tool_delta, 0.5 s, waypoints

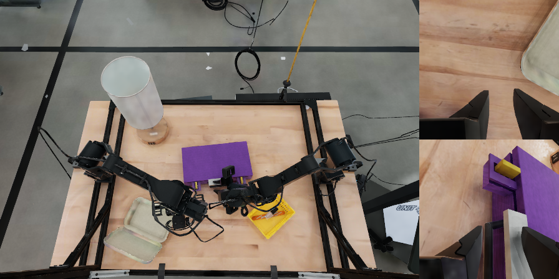R 17 997 244, -73 60 32, -10 -56 82, 31. L -117 963 154, -1 100 1, -99 -1 -12, 19. Camera 1055, -1 91 41, 100 1 0

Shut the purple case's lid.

R498498502501501501501 L500500500500499500501
